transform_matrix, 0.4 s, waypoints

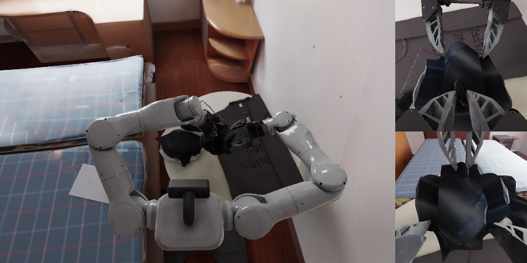R 391 -200 223, 0 85 -53, 100 0 0, 79. L 390 -108 267, 3 -50 -87, -100 -5 0, 12. Camera -84 -33 1200, 46 1 -89, 1 -100 -1
right matrix: 0.003 1.000 -0.004 0.391 0.528 0.002 0.849 -0.200 0.849 -0.004 -0.528 0.223; gripper: 0.079
left matrix: 0.044 -0.999 0.029 0.390 -0.864 -0.053 -0.500 -0.108 0.501 -0.003 -0.866 0.267; gripper: 0.012

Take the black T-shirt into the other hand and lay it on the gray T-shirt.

right matrix: 0.001 1.000 -0.003 0.391 0.529 0.002 0.849 -0.158 0.849 -0.002 -0.529 0.224
left matrix: 0.044 -0.999 0.029 0.390 -0.864 -0.053 -0.500 -0.108 0.501 -0.003 -0.865 0.267; gripper: 0.000
